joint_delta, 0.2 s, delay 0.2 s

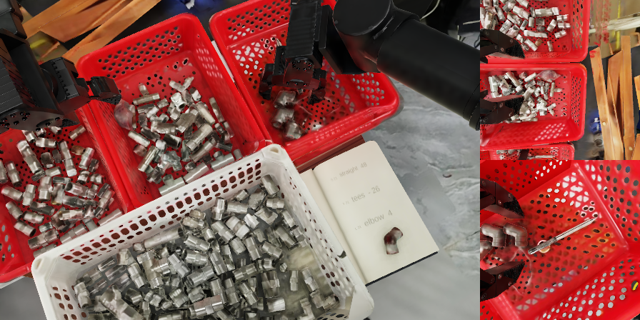R joints -76 -21 90 -53 -148 35 -63, 554 -131 20, 12 -4 -99, -28 -96 0, 47. L joints -60 54 -54 -101 149 34 78, 503 209 185, 31 -13 -94, 25 -94 21, 31. Camera 164 31 806, 33 -5 -94, -16 -99 0

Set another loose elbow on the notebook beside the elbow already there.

R500500500499500499500497 L496502493498501498499501
